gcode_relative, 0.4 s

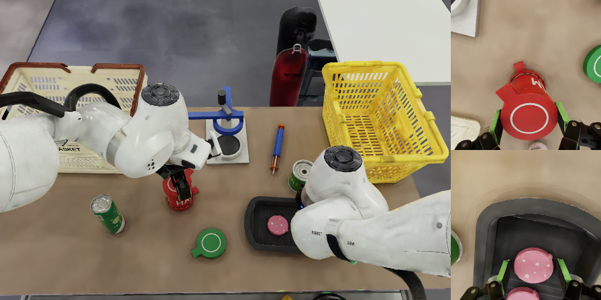R 324 -237 12, 0 0 -100, -98 -18 0, 70. L 416 102 84, 0 1 -100, -92 -40 0, 77. Camera -10 -4 864, 57 -2 -82, -2 -100 2

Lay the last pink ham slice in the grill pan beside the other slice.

T1 G91 G1 X0.0 Y0.1 Z24.0 A-0.2 B0.0 C0.1 S69.6
T2 G91 G1 X-0.5 Y0.2 Z-6.2 A0.0 B0.0 C0.0 S36.6
